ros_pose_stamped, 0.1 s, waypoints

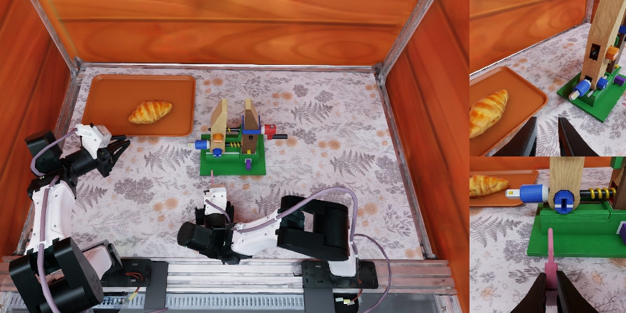R 215 44 75, 95 9 -29, 9 -100 -4, 9. L 295 274 215, 67 -70 -26, -73 -68 -4, 15. Camera -146 5 957, 48 -2 -88, 0 -100 3
right_pose: {position: {x: 0.2154, y: 0.0441, z: 0.0753}, orientation: {x: -0.804, y: -0.022, z: -0.593, w: 0.043}}
right_gripper: {position: 0.0094}
left_pose: {position: {x: 0.2955, y: 0.2739, z: 0.2145}, orientation: {x: 0.723, y: -0.326, z: 0.564, w: 0.229}}
left_gripper: {position: 0.0153}

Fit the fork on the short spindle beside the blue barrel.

right_pose: {position: {x: 0.2314, y: 0.0342, z: 0.0753}, orientation: {x: -0.793, y: -0.005, z: -0.609, w: 0.007}}
right_gripper: {position: 0.0000}
left_pose: {position: {x: 0.2872, y: 0.2679, z: 0.2102}, orientation: {x: 0.720, y: -0.324, z: 0.561, w: 0.249}}
left_gripper: {position: 0.0141}
